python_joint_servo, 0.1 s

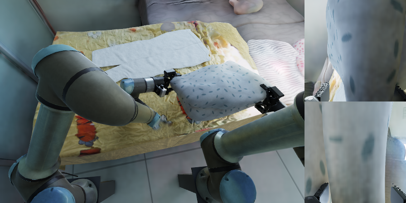R joints 4 -82 138 -117 -16 -33, 412 -602 148, 95 20 -23, 21 9 97, 87. L joints 45 -44 110 -226 -116 -99, 517 -201 112, 27 -91 -32, -40 20 -90, 87. Camera 75 4 751, 45 -7 -89, -8 -100 4
right.servo_j([0.063, -1.425, 2.407, -2.036, -0.272, -0.569])
right.gripper.move(0.087)
left.servo_j([0.779, -0.772, 1.927, -3.951, -2.027, -1.728])
left.gripper.move(0.087)

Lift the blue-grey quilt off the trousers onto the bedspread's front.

right.servo_j([0.039, -1.441, 2.397, -1.942, -0.285, -0.640])
right.gripper.move(0.088)
left.servo_j([0.787, -0.778, 1.945, -3.962, -2.036, -1.725])
